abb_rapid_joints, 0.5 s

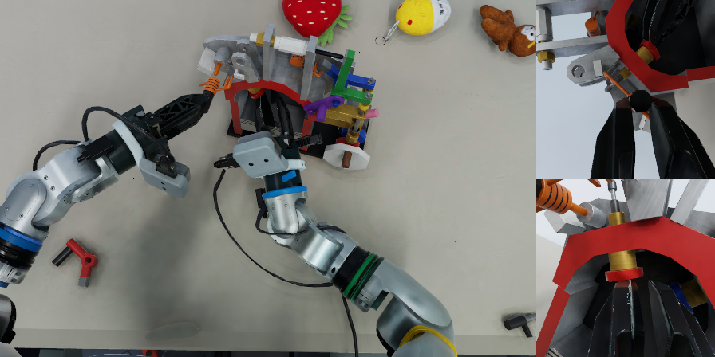R joints -47 -25 56 8 16 1 -43, 403 -42 136, 96 17 23, 5 -89 45, 12. L joints -38 59 -25 2 36 -26 -4, 374 44 166, 61 -79 -7, 4 11 -99, 12. Camera 80 -42 663, 36 0 -93, 0 -100 0
T_ROB_R: MoveAbsJ [-46.6,-24.9,56.4,8.3,15.7,0.7,-43.2], vmax, fine, tool0;
T_ROB_R: g_MoveTo 12.4;
T_ROB_L: MoveAbsJ [-38.0,59.3,-24.9,2.1,36.2,-26.1,-4.3], vmax, fine, tool0;
T_ROB_L: g_MoveTo 12.2;

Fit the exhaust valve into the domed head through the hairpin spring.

T_ROB_R: g_MoveTo 11.8;
T_ROB_L: MoveAbsJ [-39.2,58.4,-25.5,3.9,36.6,-26.2,-4.3], vmax, fine, tool0;
T_ROB_L: g_MoveTo 0.0;
